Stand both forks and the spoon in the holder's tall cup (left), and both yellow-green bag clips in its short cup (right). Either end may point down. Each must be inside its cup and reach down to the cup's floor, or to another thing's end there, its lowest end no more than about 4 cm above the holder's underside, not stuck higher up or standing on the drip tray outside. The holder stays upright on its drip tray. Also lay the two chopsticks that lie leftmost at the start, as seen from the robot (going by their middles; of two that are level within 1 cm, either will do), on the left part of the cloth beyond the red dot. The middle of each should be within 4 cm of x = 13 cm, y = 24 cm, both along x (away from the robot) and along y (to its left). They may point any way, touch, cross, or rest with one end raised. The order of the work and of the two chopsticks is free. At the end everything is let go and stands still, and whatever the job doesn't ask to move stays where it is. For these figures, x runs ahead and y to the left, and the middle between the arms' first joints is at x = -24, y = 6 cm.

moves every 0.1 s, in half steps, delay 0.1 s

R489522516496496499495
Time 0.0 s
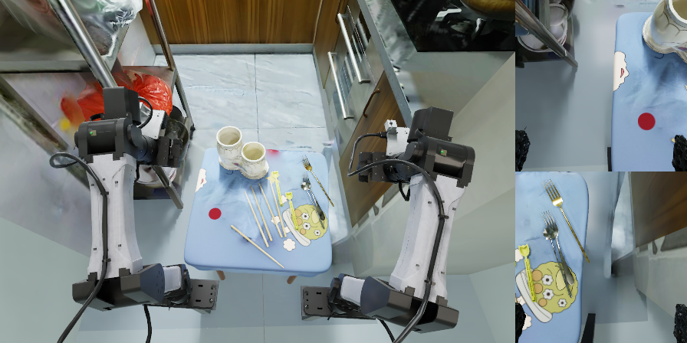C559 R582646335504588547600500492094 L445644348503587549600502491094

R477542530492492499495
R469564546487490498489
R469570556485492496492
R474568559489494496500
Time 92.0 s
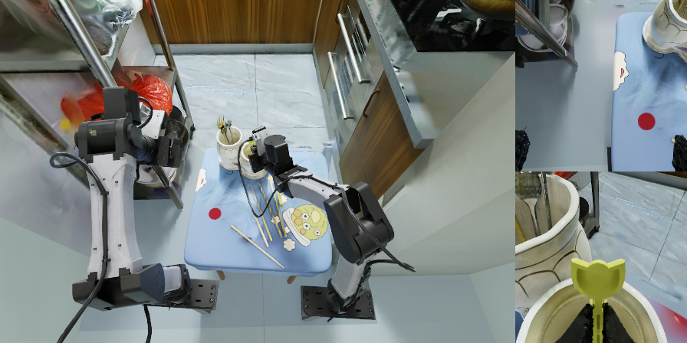C559 R504688385458547578588500547009 L445644348503587549600502491094

hold
hold
hold
hold
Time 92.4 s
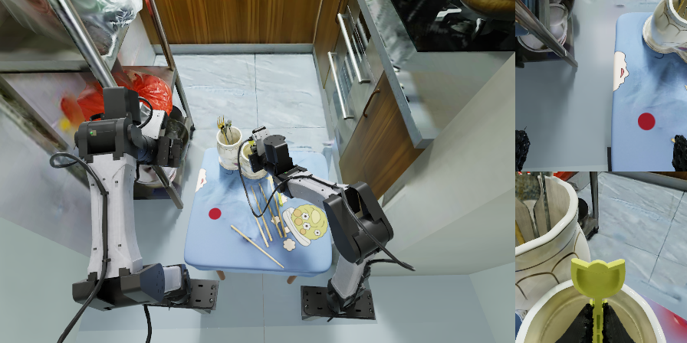C559 R504688385459546578588500547009 L445644348503587549600502491094

R502502498498500498514
R502504498498500498513
R502504498498500498507
R502504498
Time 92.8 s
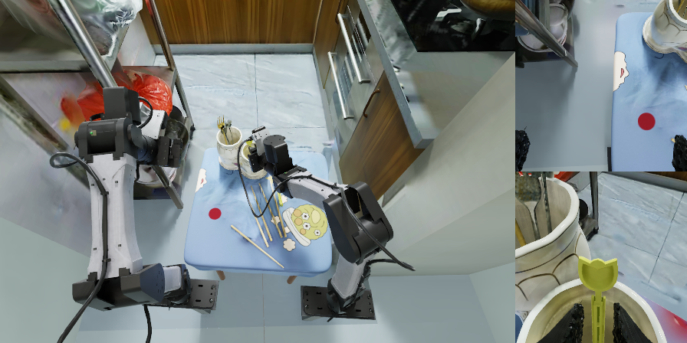C559 R504687385459546579588500547021 L445644348503587549600502491094

R502504498
R502504498
R510494486487504496500
R518482473479508496500
R531472454464514494500
R542460440454518494500
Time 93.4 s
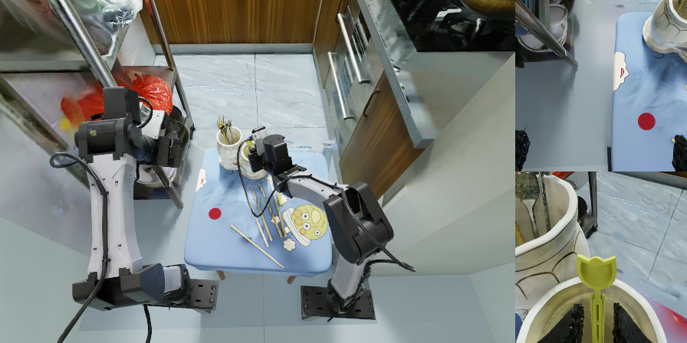C559 R504688384460549578589500545021 L445644348503587549600502491094

R556456436450522492500
R564456438450522494500
R577472442450524494509
R588488444448524495509
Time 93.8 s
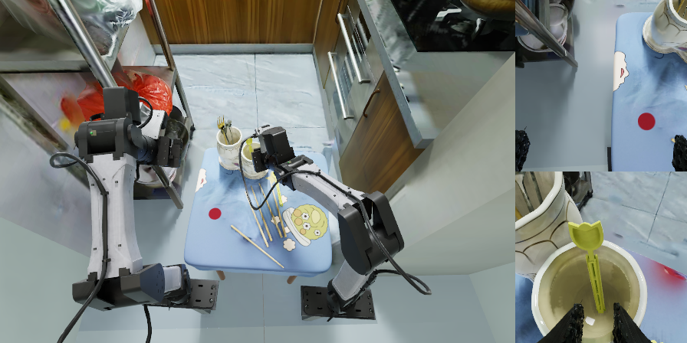C559 R509685377469567568593506537023 L445644348503587549600502491094

R601500448448524495510
R599502448451522496506
R567494456464514500500
R555500456462512501506
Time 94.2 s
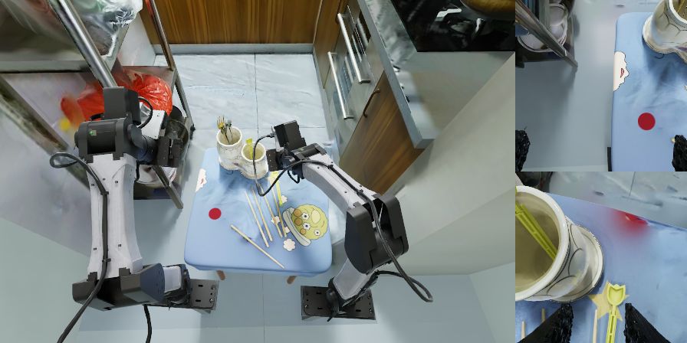C559 R524688373482582554597507522035 L445644348503587549600502491094

R549508457458512501506
R547520466452516502509
R545540466445520501506
R524556465441520502509
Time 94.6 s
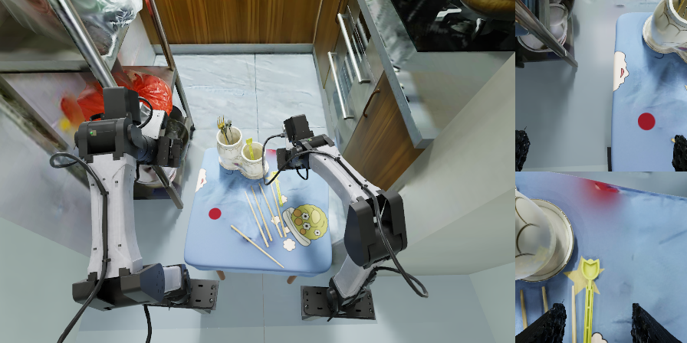C559 R532691371488590542599507513045 L445644348503587549600502491094

R510560466441520502506
R497554472447518501508
R493546473454518502505
R493532473462516503500
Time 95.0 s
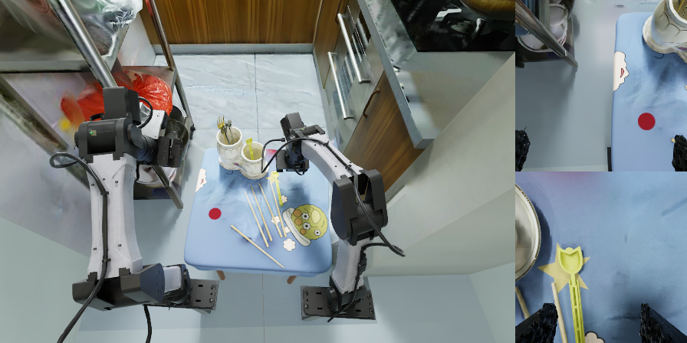C559 R534702372493597522600506502055 L445644348503587549600502491094

R491520471470512505500
R489512473479508506500
R488506478483506507500
R486504480487504506500
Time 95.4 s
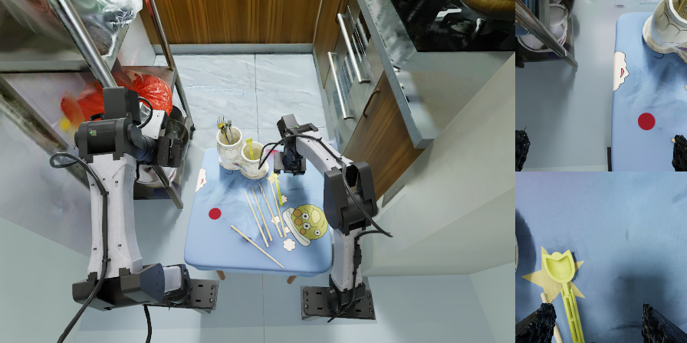C559 R533708371495599514600505496056 L445644348503587549600502491094

R483504483487502506500
R481504485489500506500
R479506485489500508500
R482504489491500508500
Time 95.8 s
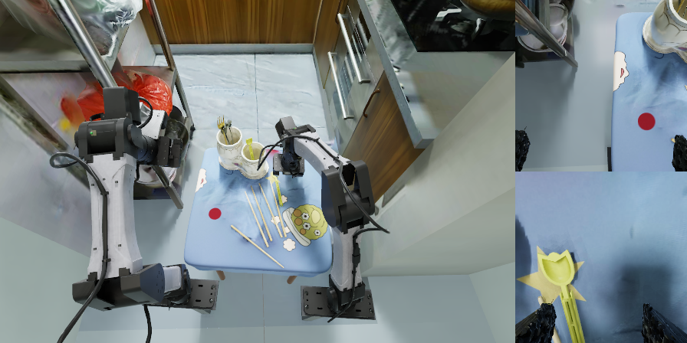C559 R533711371496599511600505495056 L445644348503587549600502491094

R484498489493502507500
R486494490493502507500
R488494490493502507500
R488492488493500507500
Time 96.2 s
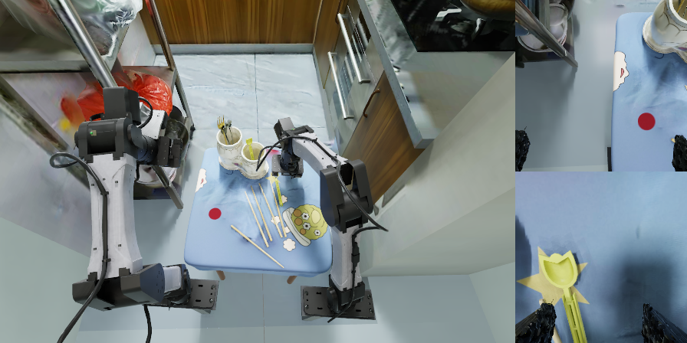C559 R532712371496599511600505495056 L445644348503587549600502491094

R488492488493500507500
R490494488493500507500
R490494488493500507500
R490494488493500507500
R490494488491500508500
R489494486491500508500
R492494487493500505500
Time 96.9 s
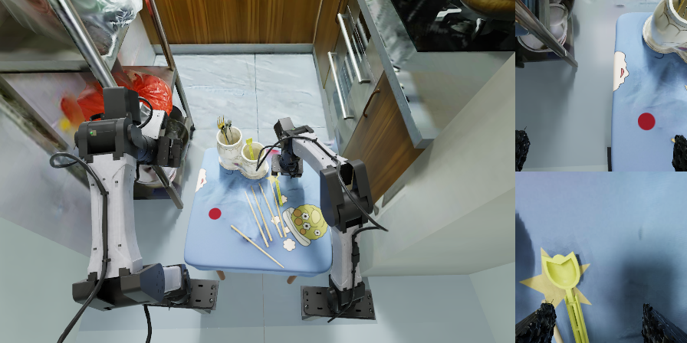C559 R531712371495599511600506495056 L445644348503587549600502491094

R494494489492500503500
R494494489492500503500
R494494489492500503500
R494492489492500503500
R494492489493500505500
R494492491495500505500
R492492491495500505500
R494492489494500503500
R494492489492500503500
R494492489492500503500
R494492489492500503500
R494492491494500503500
R494492491494500503500
R496492489494500503500
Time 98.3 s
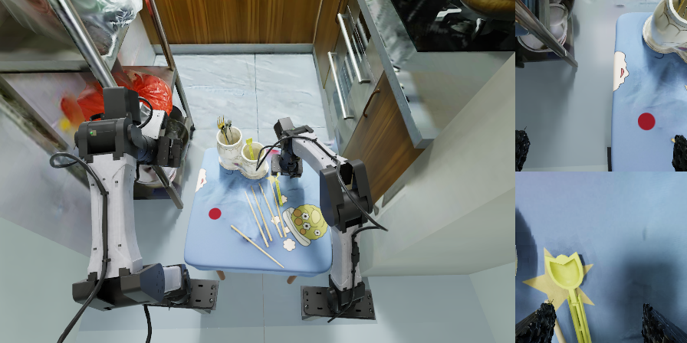C559 R531712371494599511600507495056 L445644348503587549600502491094

R496492489494500503500
R496498489494500501500
R496504489
R496510489
R498516488494498499500
R500516486493498497500
R499518484493498497500
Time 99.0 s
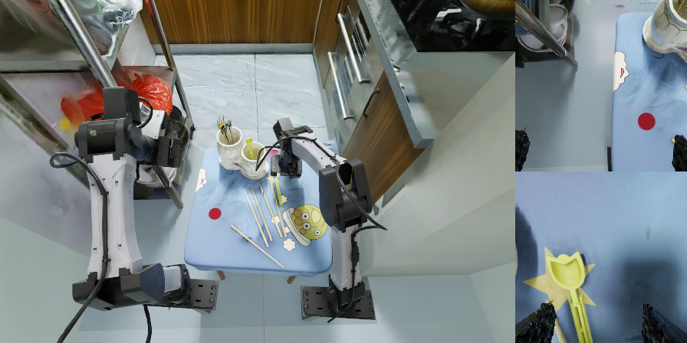C559 R531713371494599510600506496056 L445644348503587549600502491094

R499520484491498497500
R501522484491500497500
R503528481489500498500
R503526481489500498500
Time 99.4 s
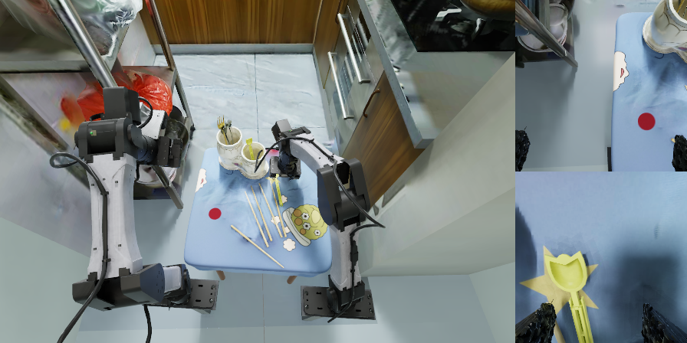C559 R530714370494600508600506496056 L445644348503587549600502491094

R503524483491500497500
R503524483491500497500
R503526481489500498500
R503524481489500498500
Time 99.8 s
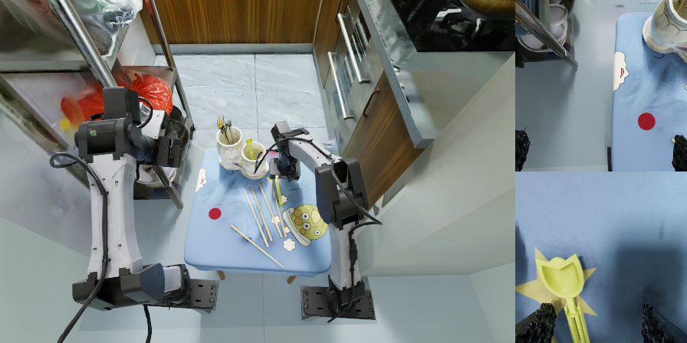C559 R530717370495600506600505496056 L445644348503587549600502491094

R505526481489500498500
R500500500500500500500
hold
R500498500
R500498498
R500496498
R500494498
R499492496
R501490496
R501488496
R501486496
R501484496
R501484494
R501484496500500500494
R501484496500500500494
R501484496500500500488
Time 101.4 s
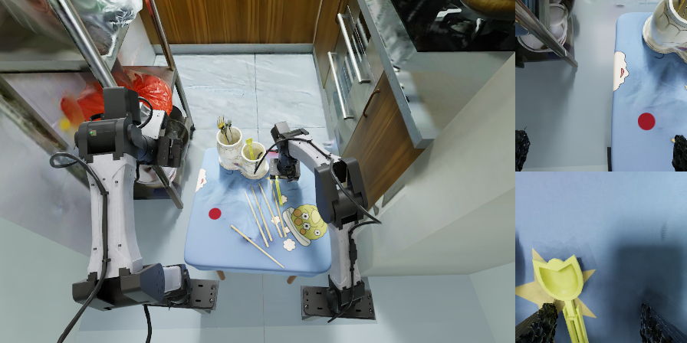C559 R530717369495600506600505496052 L445644348503587549600502491094

R499484496500500500488
R500484498500500500488
R500484498500500500488
R502484498500500500488
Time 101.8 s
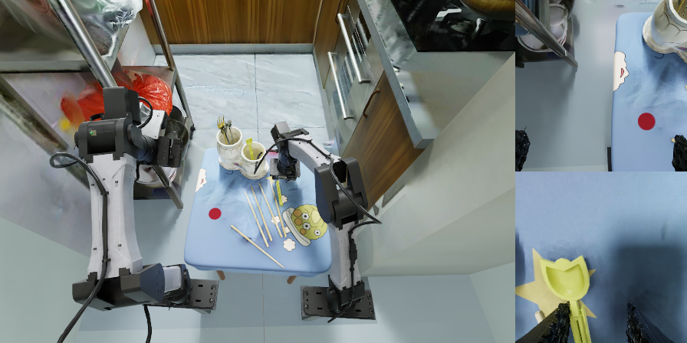C559 R530717369495600506600505496035 L445644348503587549600502491094

R502484498500500500488
R502484498500500500488
R502484498500500500488
R502484498500500500489
